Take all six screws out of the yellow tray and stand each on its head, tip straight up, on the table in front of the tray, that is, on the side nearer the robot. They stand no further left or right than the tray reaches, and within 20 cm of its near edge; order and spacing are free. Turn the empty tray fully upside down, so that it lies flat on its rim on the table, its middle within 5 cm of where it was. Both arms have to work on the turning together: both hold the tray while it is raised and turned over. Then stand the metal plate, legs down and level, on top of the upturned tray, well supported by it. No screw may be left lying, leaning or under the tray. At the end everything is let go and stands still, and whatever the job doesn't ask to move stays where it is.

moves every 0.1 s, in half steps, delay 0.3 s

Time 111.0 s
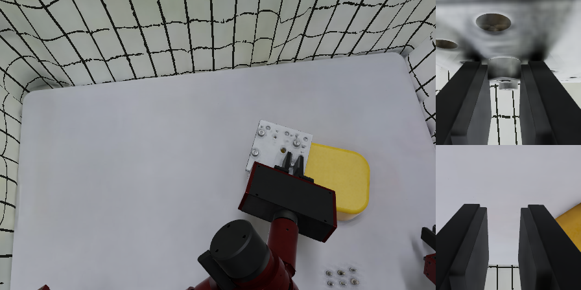C573 R613666253487579560402500480014e619648155 L546650285533557575408500540013e460613206

L549510482500512500490
L529508490500506500490
L512504496
L505498498
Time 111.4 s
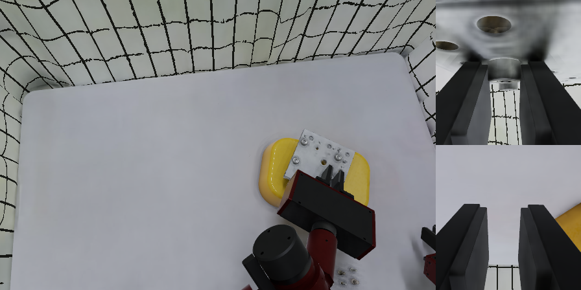C573 R613666253487579560402500480014e619648155 L562652280542557570414500551013e469608203

hold
hold
L500506500
L500516500
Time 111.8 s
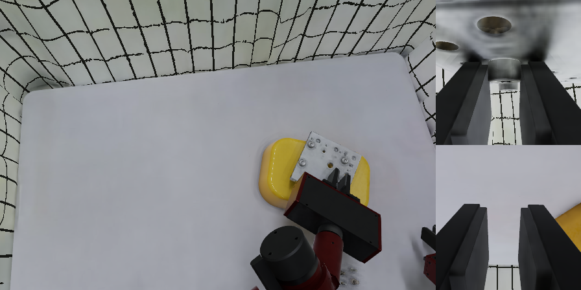C573 R613666253487579560402500480014e619648155 L563653279542558570415499552013e471607203

L500516500
L500510500
L500506500
hold
L502502501500500500515
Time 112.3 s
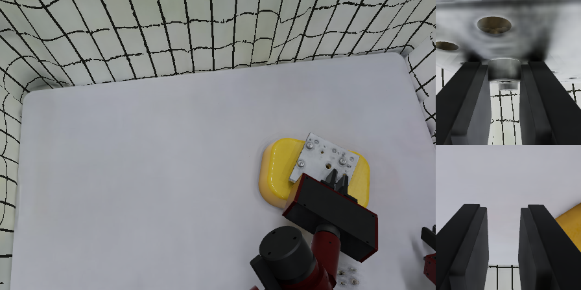C573 R613666253487579560402500480014e619648155 L563655279542557570415499552013e472608202

L502500501500500500515
L501500498500500500509
hold
hold
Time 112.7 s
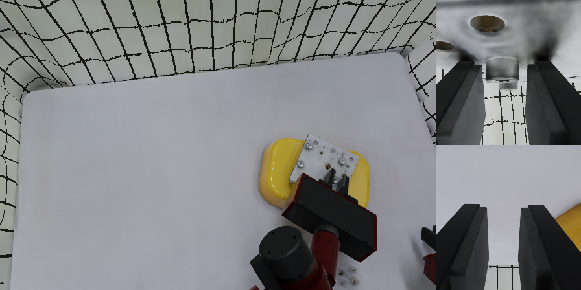C573 R613666253487579560402500480014e619648155 L563656279542557570415499552023e472608202

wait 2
L499494497
L498488495
L487474478
L475464463
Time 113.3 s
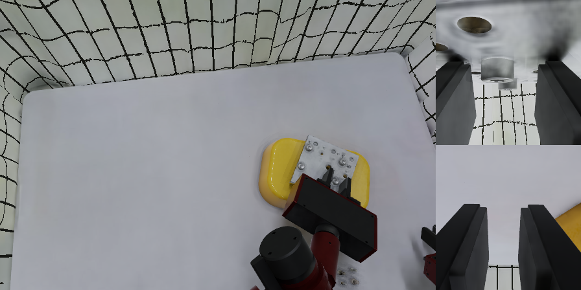C573 R613666253487579560402500480014e619648155 L563656279542557570415499552027e471608202

L466460449
L461460439
L471472453
L481482472
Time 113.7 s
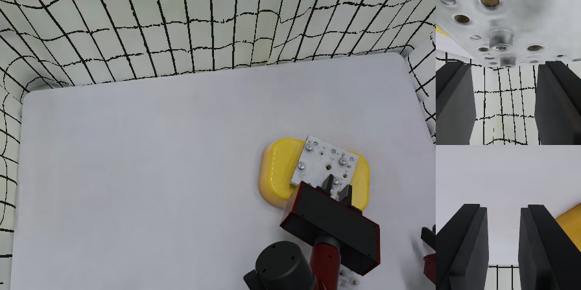C573 R613666253487579560402500480014e619648155 L560650273542558570414499552027e466612203

L492492486
L500498496
hold
hold
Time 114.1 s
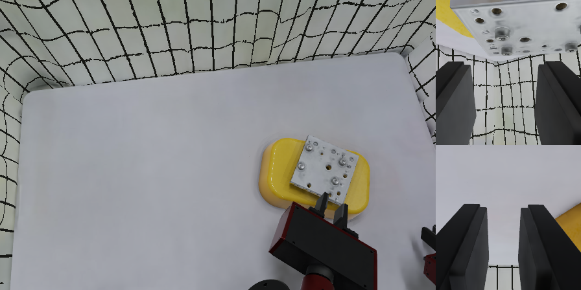C573 R613666253487579560402500480014e619648155 L554644265542557570415499552027e459617204

hold
hold
hold
hold
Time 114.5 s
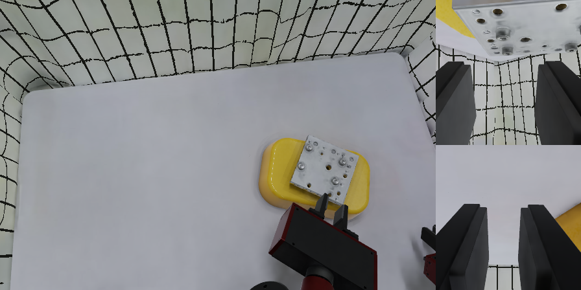C573 R613666253487579560402500480014e619648155 L554644264542557570415499552027e459617204

hold
hold
hold
hold
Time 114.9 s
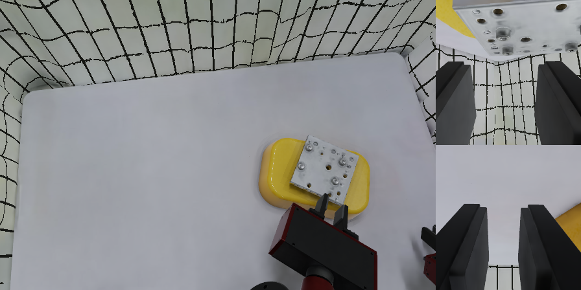C573 R613666253487579560402500480014e619648155 L554644264542557570415499552027e459617204

hold
hold
hold
hold
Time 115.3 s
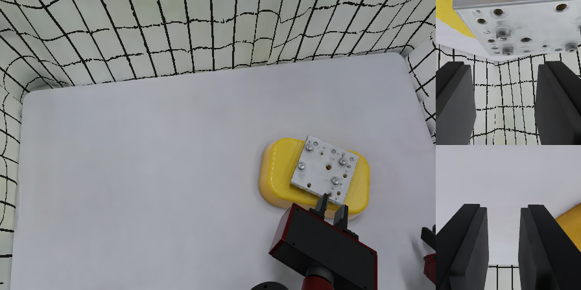C573 R613666253487579560402500480014e619648155 L554644264542557570415499552027e459617204

done
